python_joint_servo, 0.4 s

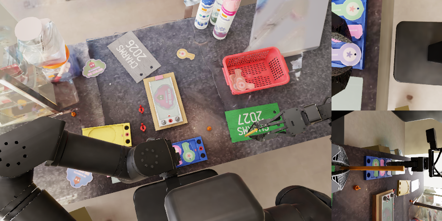R joints 55 -55 -45 -126 -37 0 79, 229 -255 104, 1 87 -49, 100 -1 0, 6. L joints -117 28 -125 -147 6 26 -57, 216 44 17, 0 0 -100, -6 100 0, 44. Camera 166 54 931, 25 -6 -97, -25 -97 0
right.servo_j([0.957, -0.963, -0.786, -2.197, -0.653, -0.007, 1.379])
right.gripper.move(0.006)
left.servo_j([-2.041, 0.481, -2.179, -2.565, 0.102, 0.451, -1.001])
left.gripper.move(0.044)

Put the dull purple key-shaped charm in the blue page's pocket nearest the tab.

right.gripper.move(0.000)
left.servo_j([-2.041, 0.481, -2.179, -2.563, 0.102, 0.449, -1.001])
left.gripper.move(0.059)
